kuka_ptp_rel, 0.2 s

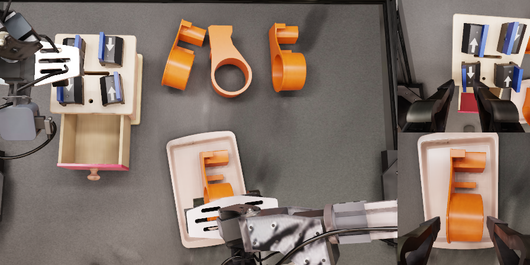R joints 7 15 16 -12 53 -84, -10 -50 77, 15 12 -98, 13 -99 -11, 62. L joints 39 -11 23 1 77 126, 194 235 178, 0 0 -100, 4 -100 0, 28. Camera 0 3 833, 16 -2 -99, 0 -100 2

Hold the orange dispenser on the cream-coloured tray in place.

R: PTP_REL {A1 -0.06, A2 0.14, A3 0.08, A4 0.21, A5 -0.23, A6 -0.37}
R: GRIP(22.3)
L: PTP_REL {A1 -0.32, A2 0.27, A3 0.28, A4 0.25, A5 -0.29, A6 -0.76}
L: GRIP(28.2)
